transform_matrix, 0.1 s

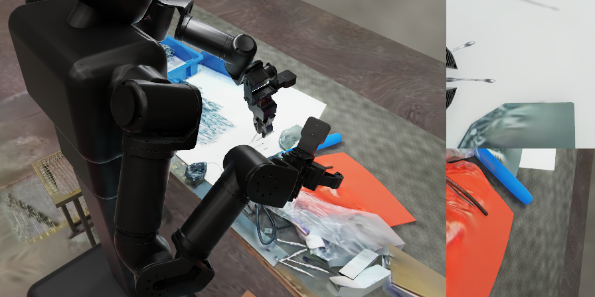R 368 -347 176, 78 20 -59, 24 -97 -1, 94. L 483 -47 21, 13 -1 -99, -10 -100 0, 17. Camera -264 -718 924, 46 54 -70, 76 -65 0
right matrix: 0.578 0.240 0.780 0.368 0.136 -0.971 0.197 -0.347 0.805 -0.008 -0.594 0.176; gripper: 0.094
left matrix: 0.987 -0.096 0.132 0.483 -0.095 -0.995 -0.011 -0.047 0.133 -0.002 -0.991 0.021; gripper: 0.017

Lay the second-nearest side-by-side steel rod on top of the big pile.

left matrix: 0.987 -0.099 0.130 0.481 -0.099 -0.995 -0.011 -0.048 0.130 -0.002 -0.992 0.013; gripper: 0.016
